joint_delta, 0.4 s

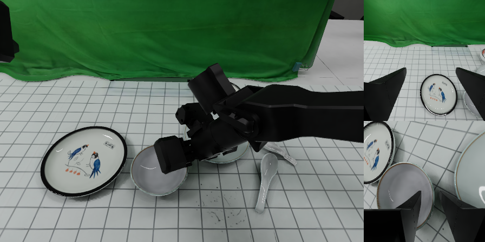R joints 37 113 76 -25 -14 16, 342 17 37, 22 47 -85, 47 -82 -33, 31. L joints 1 71 79 -47 0 0, 356 303 287, 77 0 -64, 1 -100 1, 84. Camera 96 35 426, 68 -4 -74, -2 -100 3

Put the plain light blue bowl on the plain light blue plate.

R498499494508497501469
